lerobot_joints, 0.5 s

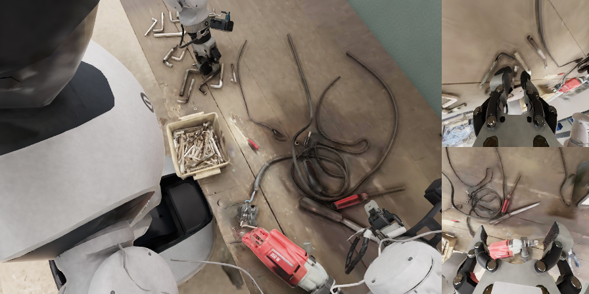R joints -46 -18 72 -114 -15 15 80, 460 -348 220, 55 14 -82, 26 -97 1, 120. L joints -36 -33 66 -111 -75 18 -20, 345 242 20, 10 -40 -91, 45 -80 40, 18. Camera 145 -233 775, 14 30 -94, 91 -42 0
{"right_j1.pos": -46.3, "right_j2.pos": -18.2, "right_j3.pos": 71.7, "right_j4.pos": -114.0, "right_j5.pos": -15.2, "right_j6.pos": 14.6, "right_j7.pos": 79.7, "right_grip.pos": 100, "left_j1.pos": -35.7, "left_j2.pos": -32.8, "left_j3.pos": 65.6, "left_j4.pos": -110.8, "left_j5.pos": -74.7, "left_j6.pos": 18.1, "left_j7.pos": -19.6, "left_grip.pos": 15}

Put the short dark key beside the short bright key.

{"right_j1.pos": -46.3, "right_j2.pos": -18.2, "right_j3.pos": 71.7, "right_j4.pos": -114.0, "right_j5.pos": -15.2, "right_j6.pos": 14.6, "right_j7.pos": 79.7, "right_grip.pos": 100, "left_j1.pos": -45.8, "left_j2.pos": -29.2, "left_j3.pos": 67.0, "left_j4.pos": -115.1, "left_j5.pos": -74.8, "left_j6.pos": 24.6, "left_j7.pos": -23.9, "left_grip.pos": 15}
